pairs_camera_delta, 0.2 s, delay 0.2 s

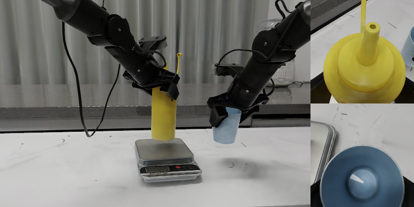R 182 43 622, -21 69 69, 93 -8 37, 71. L 21 -26 621, 50 51 70, 75 14 -65, 63. Camera 291, 0 -98 -21

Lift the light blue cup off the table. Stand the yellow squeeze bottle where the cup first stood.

R: position x=+0 y=-2 z=-1 rotation rx=+0.0 ry=+0.1 rz=+0.3 grip=-5 | L: position x=-1 y=-7 z=-2 rotation rx=+0.5 ry=+0.0 rz=-0.4 grip=-8
